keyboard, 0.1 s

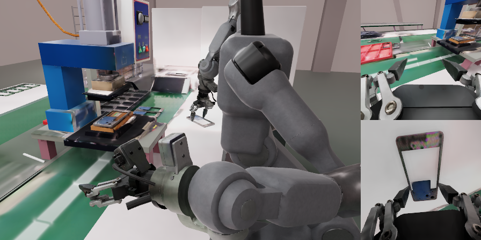R 102 501 1287, -14 97 20, -81 0 -58, 76. L -169 308 448, -79 27 55, 57 2 82, 88. Camera 511, 0 37 93, 100 -1 0

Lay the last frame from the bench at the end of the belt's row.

R> d2 r6 s1 x7
